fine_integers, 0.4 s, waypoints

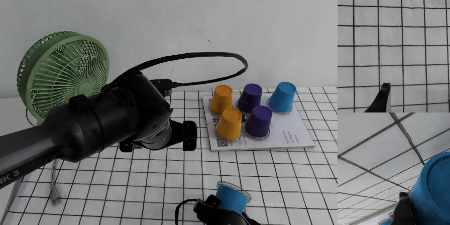R 208 -70 56, 70 -11 -70, 43 85 30, 60. L 305 64 173, 41 -8 -91, -5 -100 6, 87. Camera 13 37 584, 67 2 -74, 0 -100 -3
20765,-6988,5610,6892,22543,1427,5979,30542,6403,17312,29997,-501,6488,8724

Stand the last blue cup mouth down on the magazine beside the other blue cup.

27912,-13374,7000,12844,21687,4581,4224,30544,6404,17303,30000,-503,6488,8764
